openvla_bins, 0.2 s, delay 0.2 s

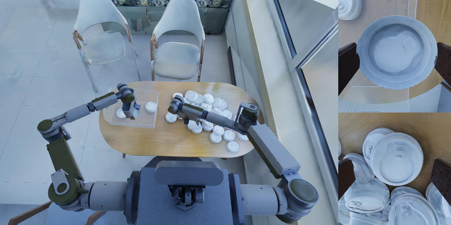R 154 65 1294, 34 47 81, -86 -21 47, 84. L -226 -1 1219, 3 43 90, -11 90 -42, 79. Camera 1268, -1 -43 -90

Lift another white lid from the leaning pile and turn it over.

128 128 128 128 128 128 255 91 126 167 129 127 128 118
